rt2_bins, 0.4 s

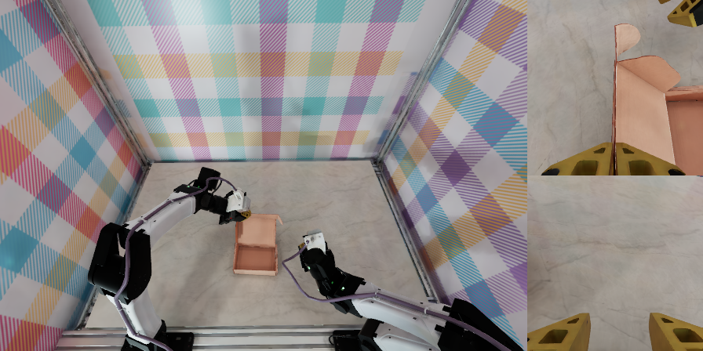R 271 -163 100, 85 8 -51, 17 -97 15, 35. L 360 49 157, 3 -81 -59, -99 6 -14, 1. Camera -56 -8 860, 64 0 -77, -1 -100 -1

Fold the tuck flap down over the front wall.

0 128 128 128 129 128 128 155 98 129 128 125 93 130 255
